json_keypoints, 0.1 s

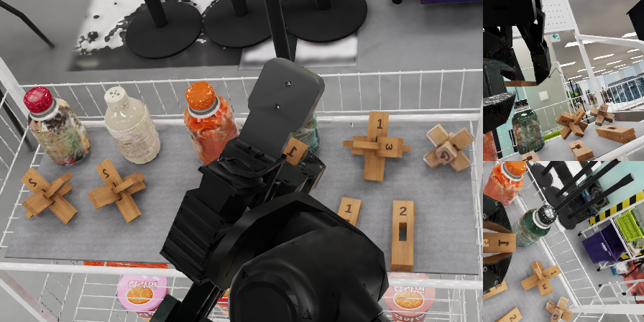R 575 -85 155, 75 -9 -65, -37 -88 -30, 24. L 491 -48 141, 90 -42 12, 23 23 -95, 27. Camera 151 -202 733, 56 24 -79, 14 -97 -19
{"right": {"points": [484.7, -74.8, 233.1, 583.0, -66.0, 161.4, 566.8, -104.9, 148.1]}, "left": {"points": [383.1, 3.1, 127.3, 496.3, -42.4, 119.1, 485.5, -53.1, 163.3]}}

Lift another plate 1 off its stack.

{"right": {"points": [484.5, -74.4, 234.7, 578.6, -76.1, 159.7, 571.4, -93.7, 153.6]}, "left": {"points": [385.0, 3.4, 128.4, 498.3, -41.9, 119.4, 487.3, -53.0, 165.0]}}
